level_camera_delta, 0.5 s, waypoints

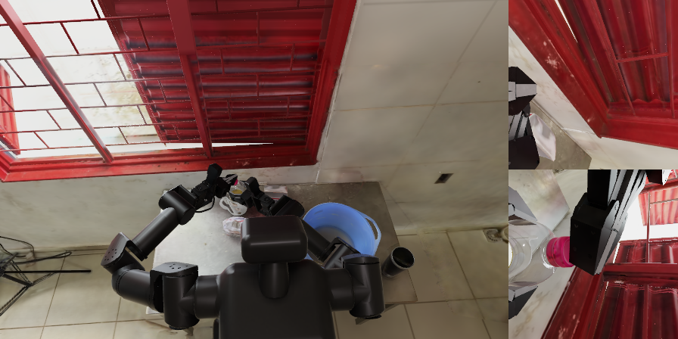R -96 1195 705, -69 34 64, 68 0 74, 65. L -99 1113 708, 61 41 67, 74 1 -68, 0. Camera 1392, -1 83 56, 100 1 0

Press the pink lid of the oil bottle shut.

R500500500500500500459 L500507499499500500500
